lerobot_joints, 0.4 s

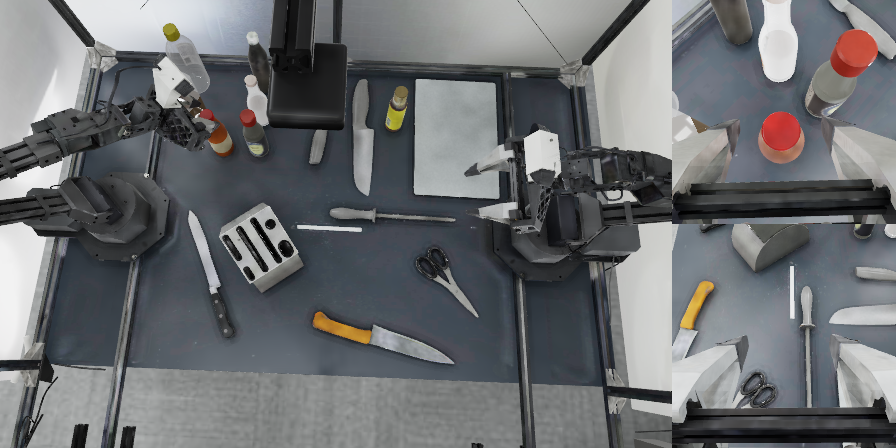R joints 0 -64 50 -2 48 2, 0 -244 298, -1 81 -58, 100 1 0, 62. L joints 44 -38 62 2 23 -1, 190 269 163, 48 -50 -72, -72 -70 0, 61. Camera -267 -27 1037, 26 1 -96, 5 -100 0
{"right_j1.pos": -0.1, "right_j2.pos": -63.9, "right_j3.pos": 49.9, "right_j4.pos": -1.7, "right_j5.pos": 48.1, "right_j6.pos": 2.3, "right_grip.pos": 100, "left_j1.pos": 44.0, "left_j2.pos": -38.4, "left_j3.pos": 61.8, "left_j4.pos": 2.3, "left_j5.pos": 23.1, "left_j6.pos": -1.4, "left_grip.pos": 98}

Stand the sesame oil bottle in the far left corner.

{"right_j1.pos": -0.1, "right_j2.pos": -63.9, "right_j3.pos": 49.9, "right_j4.pos": -1.7, "right_j5.pos": 48.1, "right_j6.pos": 2.3, "right_grip.pos": 100, "left_j1.pos": 41.1, "left_j2.pos": -46.4, "left_j3.pos": 57.0, "left_j4.pos": 3.7, "left_j5.pos": 34.9, "left_j6.pos": -3.4, "left_grip.pos": 100}
